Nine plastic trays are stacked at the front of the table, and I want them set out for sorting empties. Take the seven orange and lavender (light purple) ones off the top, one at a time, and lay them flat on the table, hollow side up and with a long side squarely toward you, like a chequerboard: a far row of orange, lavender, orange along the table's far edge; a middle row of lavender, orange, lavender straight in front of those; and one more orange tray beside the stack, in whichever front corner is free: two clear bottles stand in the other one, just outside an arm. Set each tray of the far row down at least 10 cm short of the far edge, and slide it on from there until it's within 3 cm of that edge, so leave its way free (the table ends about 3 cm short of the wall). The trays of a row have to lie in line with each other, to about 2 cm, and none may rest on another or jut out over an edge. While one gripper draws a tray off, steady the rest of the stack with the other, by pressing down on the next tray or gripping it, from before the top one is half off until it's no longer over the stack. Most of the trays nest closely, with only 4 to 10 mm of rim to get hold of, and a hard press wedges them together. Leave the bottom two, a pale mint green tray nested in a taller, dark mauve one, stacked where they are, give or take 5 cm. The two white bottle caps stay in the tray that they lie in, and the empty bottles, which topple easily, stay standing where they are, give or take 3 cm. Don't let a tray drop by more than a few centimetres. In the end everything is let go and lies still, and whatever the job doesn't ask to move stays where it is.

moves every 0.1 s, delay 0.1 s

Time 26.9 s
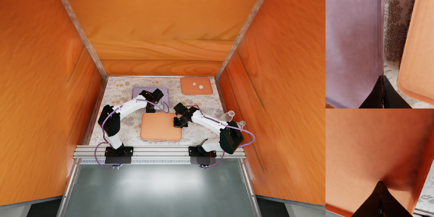C560 R529719337469595503595531498000 L482709373494594533503534406002

R500494506 L545536545502504495500
R500485506 L544536540502503495500
R512472510 L540533536503502495500
R525461511 L538532533503501494500
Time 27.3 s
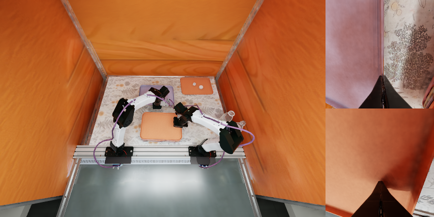C560 R529717339470595504595531498000 L494722387494594532500532405002

R543466511 L529530529502501495500
R556475509 L522530527501501495500
R553484503499495500500 L515527523501501495500
R543487498499493501500 L512525520501501495500
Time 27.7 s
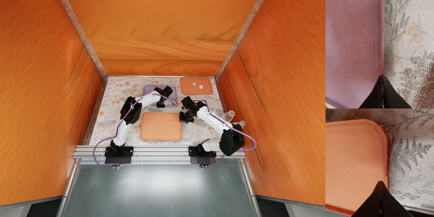C560 R545712346473596508596527491000 L500730393495595532499532405002

R522487493499491503500 L509521519501500495500
R508486491500491503500 L509518518502500495500
R499487490500492504500 L508514513502501496500
R497487491500495504500 L508513510501501496500
